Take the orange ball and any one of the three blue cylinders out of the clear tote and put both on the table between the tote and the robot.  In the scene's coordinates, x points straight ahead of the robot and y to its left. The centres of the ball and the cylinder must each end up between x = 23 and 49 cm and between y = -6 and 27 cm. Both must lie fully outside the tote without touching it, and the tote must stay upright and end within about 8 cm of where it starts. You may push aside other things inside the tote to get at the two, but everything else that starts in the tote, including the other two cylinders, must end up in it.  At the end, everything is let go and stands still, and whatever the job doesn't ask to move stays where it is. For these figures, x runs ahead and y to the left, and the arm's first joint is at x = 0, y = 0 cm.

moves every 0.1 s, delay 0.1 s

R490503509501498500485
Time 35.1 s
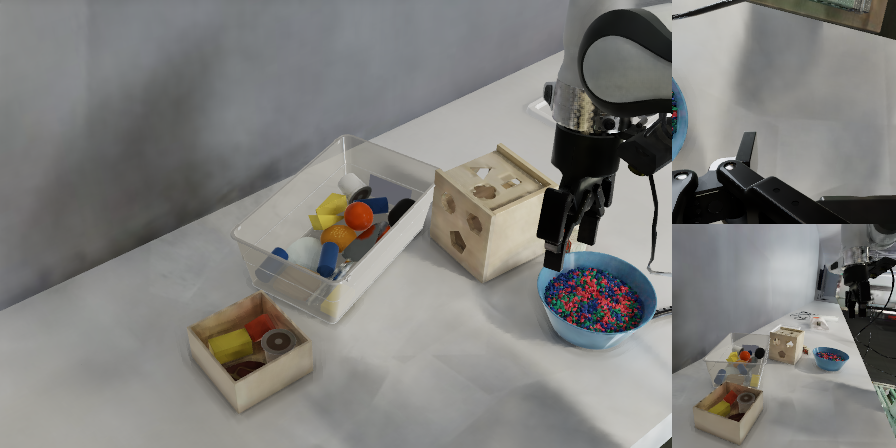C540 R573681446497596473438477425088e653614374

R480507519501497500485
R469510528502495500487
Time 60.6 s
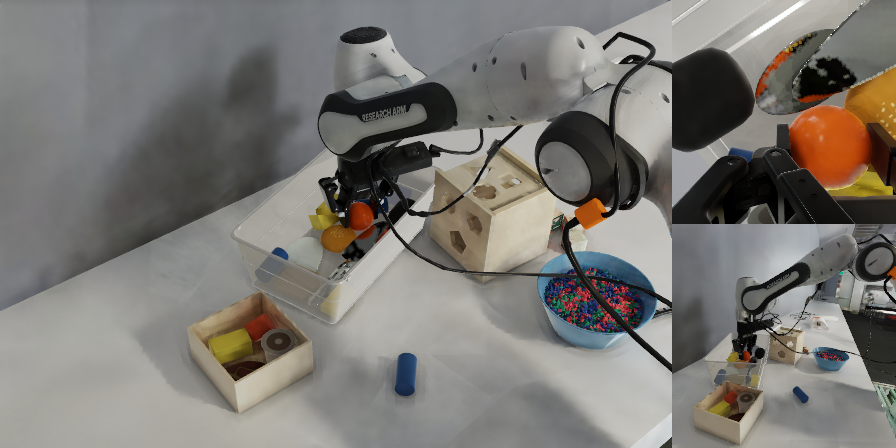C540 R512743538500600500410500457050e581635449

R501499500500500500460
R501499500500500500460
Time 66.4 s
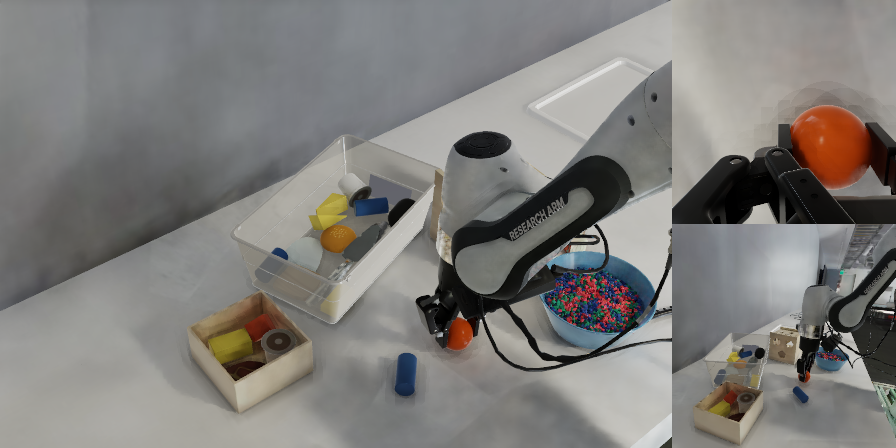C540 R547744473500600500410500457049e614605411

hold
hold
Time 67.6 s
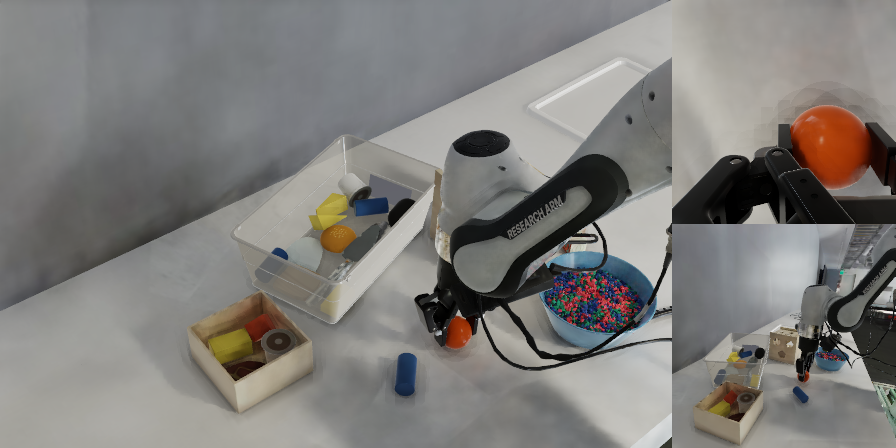C540 R547744474500600500410500457053e614605411

R500498499499500500531
R499487500500500500522
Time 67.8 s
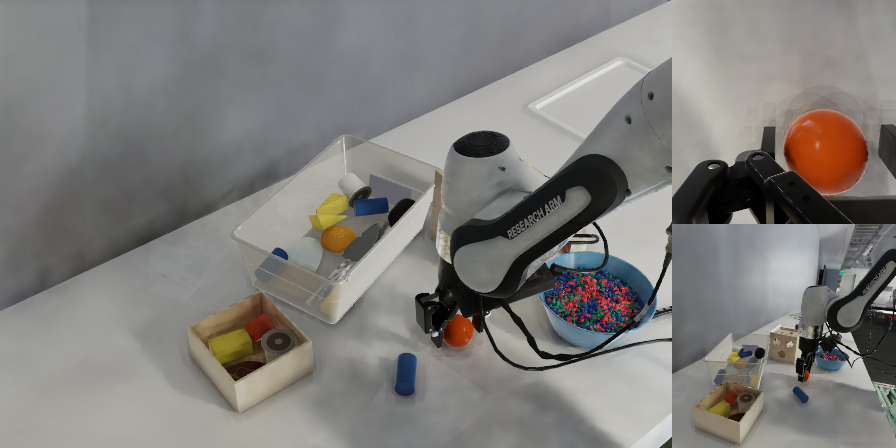C540 R548745474500600500410500457070e614605411

R498478500500500500513
R498459500
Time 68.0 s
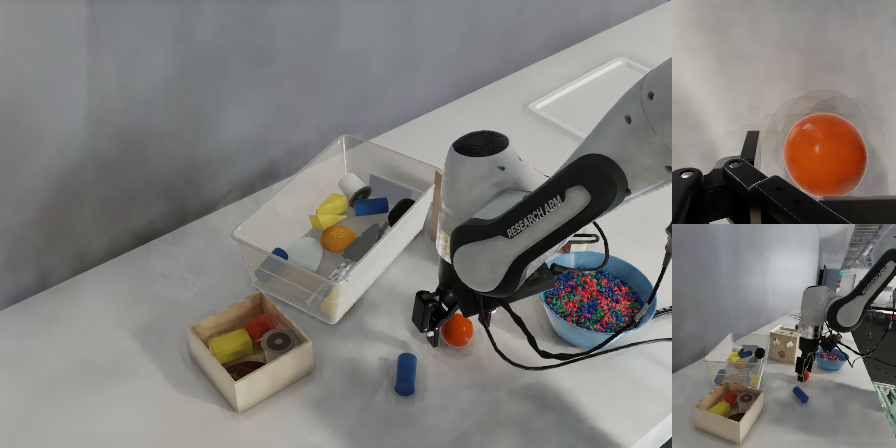C540 R548744474501600499410501457086e614605411

R498444500
R499434499
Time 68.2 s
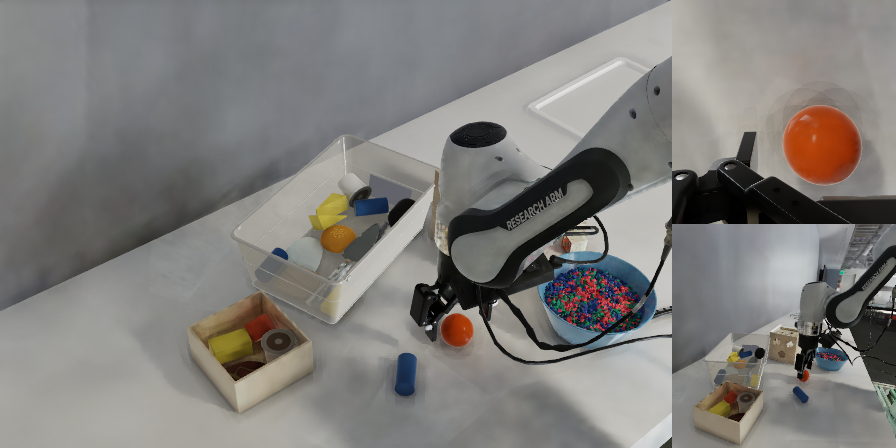C540 R548740474502600499410501457088e616604409

R500431498
R501441497
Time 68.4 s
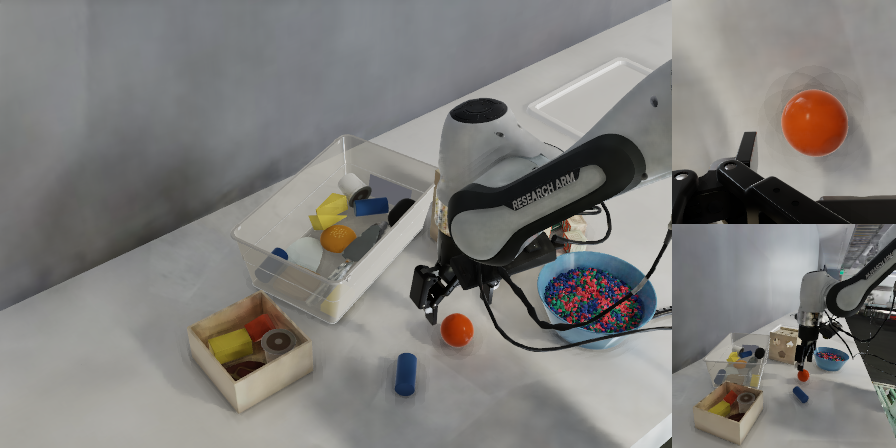C540 R547731474502600498410501457088e620604406

R501452497
R501470497
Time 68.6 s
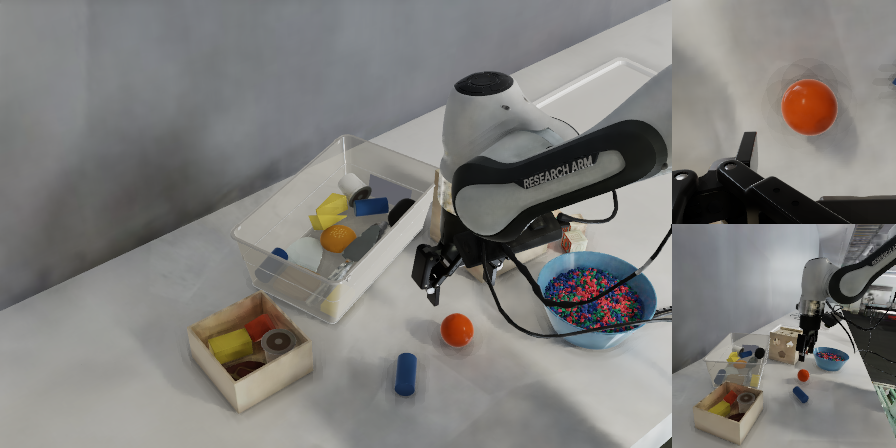C540 R547723474501600499410500457088e624604402

R501484497
R500492497
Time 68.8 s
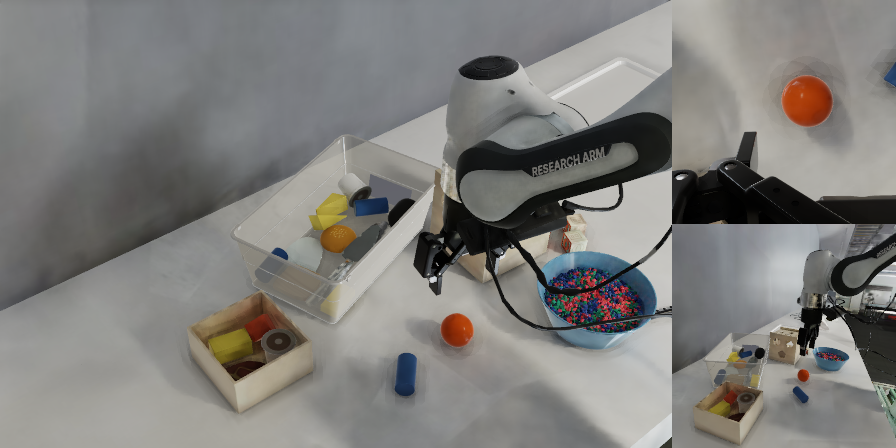C540 R547718474501600499410500457088e627604400

R500496498
R500496498
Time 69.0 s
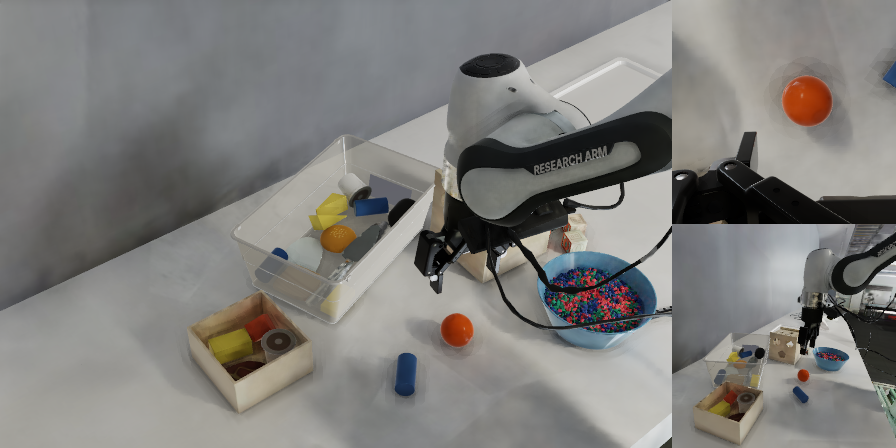C540 R548718474501600499410500457088e627604400

R499496498
R499496498
R500496498
R500497499
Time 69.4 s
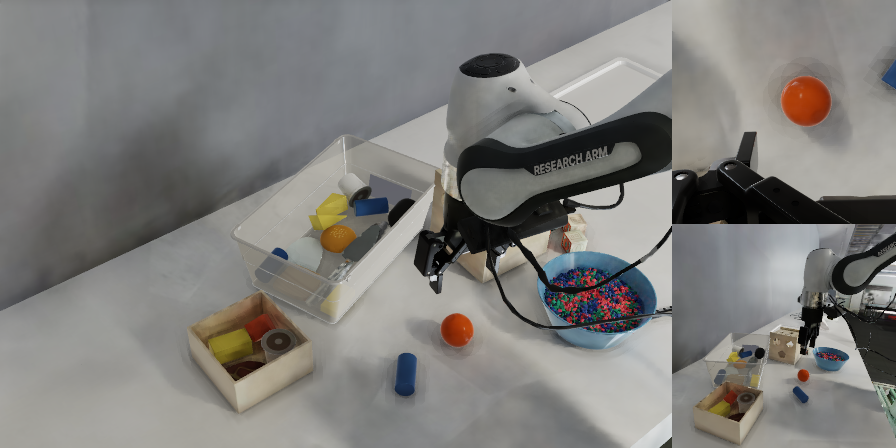C540 R547718474501600499410500457088e627604399

R501498500
hold
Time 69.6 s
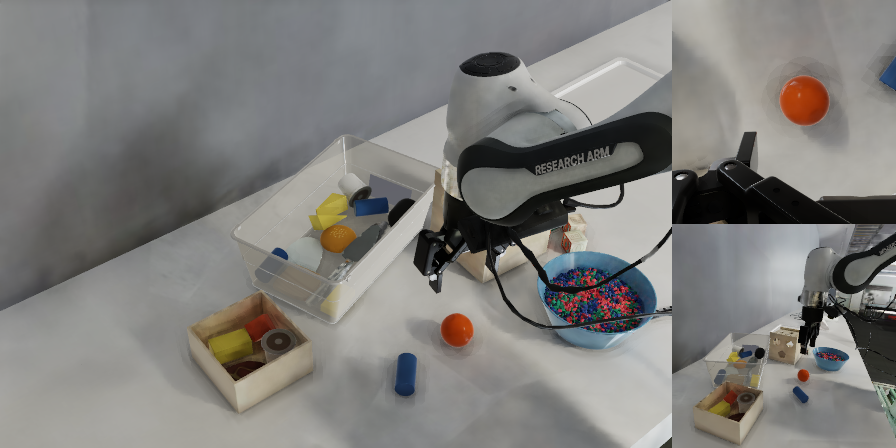C540 R547717474500600500410500457088e628604399

hold
hold
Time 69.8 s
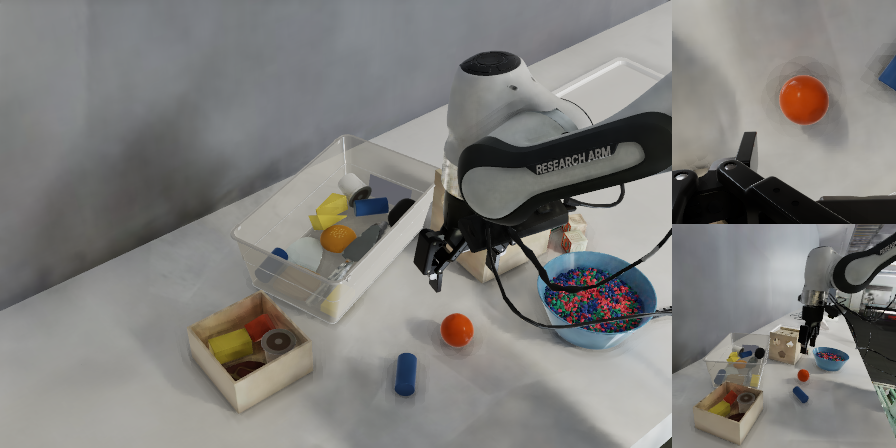C540 R547717473500600500410500457088e628604399

hold
hold
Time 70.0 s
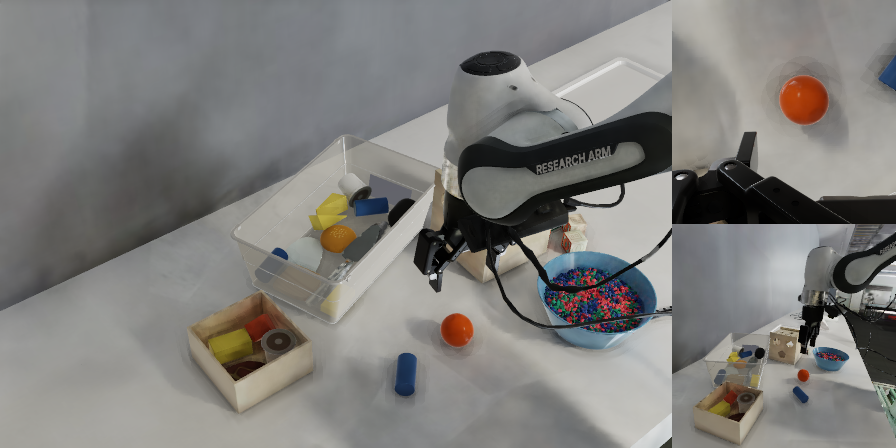C540 R547717473500600500410500457088e628604399

hold
hold
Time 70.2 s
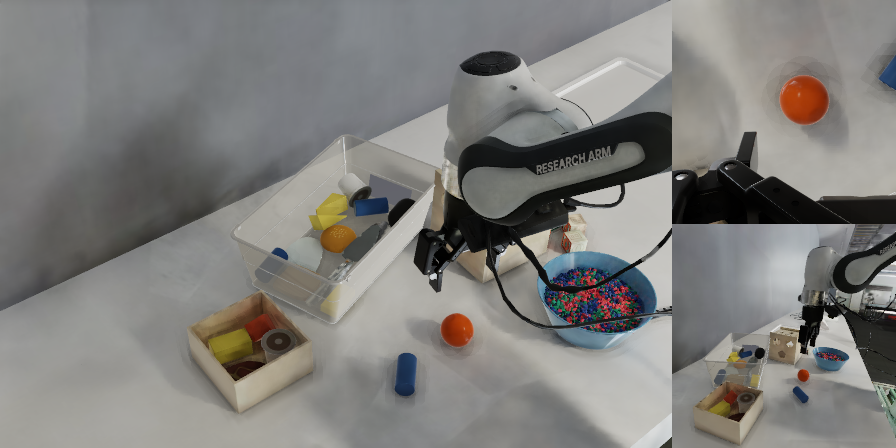C540 R547717474500600500410500457088e628604399

hold
hold
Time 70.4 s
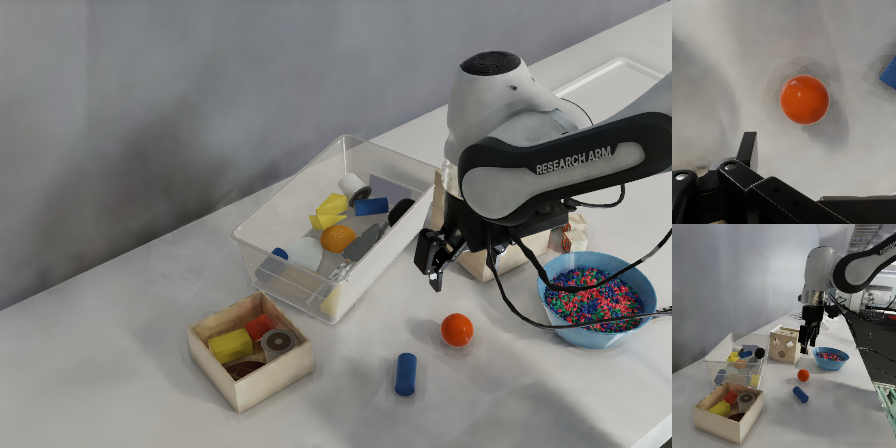C540 R547717474500600500410500457088e628604399

hold
hold
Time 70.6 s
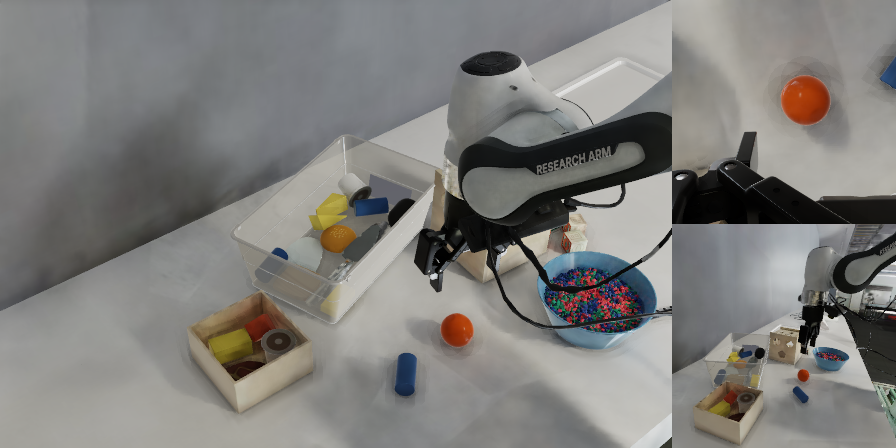C540 R547717474501600500410500457088e628604399

hold
hold
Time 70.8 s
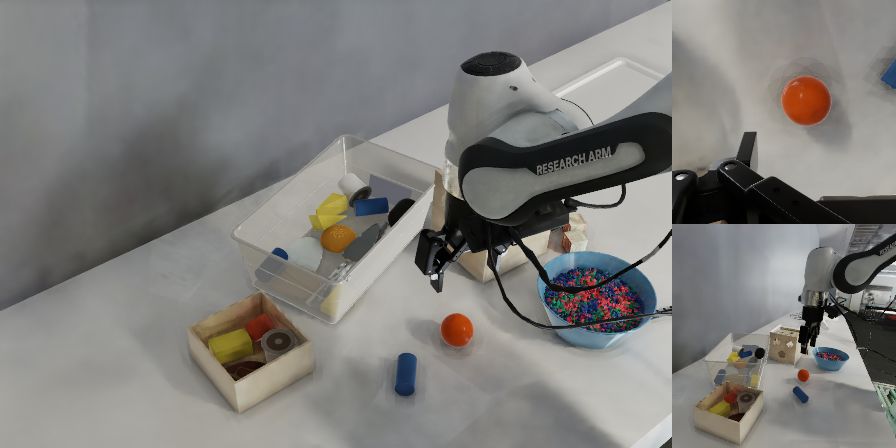C540 R548717474501600500410500457088e628604399

done
